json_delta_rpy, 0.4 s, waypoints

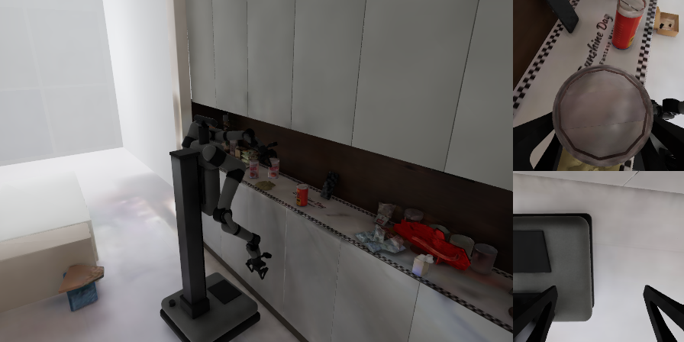R 180 -271 -429, 8 0 -100, 0 -100 0, 89. L 447 -125 172, 10 -74 -66, -99 -15 2, 64. Base. Camera -950 -1526 849, 63 70 -34, 75 -67 0

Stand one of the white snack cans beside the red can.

{"right": {"position": {"x": -0.2, "y": -0.2, "z": -0.1}, "rotation": {"roll": 0.1, "pitch": 0.0, "yaw": 0.1}}, "left": {"position": {"x": -18.6, "y": -141.8, "z": -35.8}, "rotation": {"roll": 0.7, "pitch": -0.8, "yaw": -3.3}, "grip": 0.26}}
